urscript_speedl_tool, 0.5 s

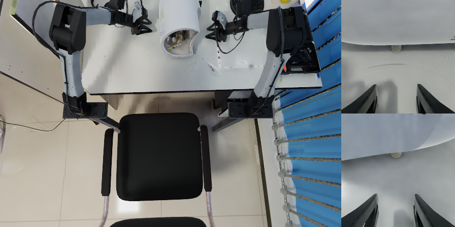R 195 843 613, -83 53 16, 21 3 98, 43. L -111 832 642, 86 50 8, 9 1 -100, 44. Camera 879, 0 98 22, 100 0 0

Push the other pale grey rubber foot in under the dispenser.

speedl(in_tool([0.000, 0.001, 0.002, 0.00, 0.01, 0.01]), a=5) # right
rq_move(138) # right
speedl(in_tool([0.000, 0.000, 0.000, 0.00, 0.00, 0.00]), a=5) # left
rq_move(139) # left
